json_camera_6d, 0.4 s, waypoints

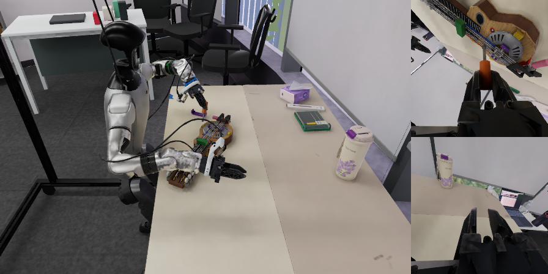R 110 107 874, 98 21 -2, -10 37 -92, 21. L 0 -121 1217, 50 86 -7, 16 -2 99, 18. Camera 768, 0 -81 -59
{"right": {"position": [0.110, 0.107, 0.874], "rotation": [0.185, -0.905, -0.384, -0.103, 0.370, -0.923], "gripper": 0.021}, "left": {"position": [0.000, -0.121, 1.217], "rotation": [-0.851, 0.503, 0.151, 0.164, -0.018, 0.986], "gripper": 0.018}}

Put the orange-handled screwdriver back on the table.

{"right": {"position": [0.110, 0.107, 0.874], "rotation": [0.185, -0.905, -0.384, -0.103, 0.371, -0.923], "gripper": 0.021}, "left": {"position": [-0.041, -0.122, 1.238], "rotation": [-0.902, 0.319, -0.290, -0.260, 0.134, 0.956], "gripper": 0.003}}
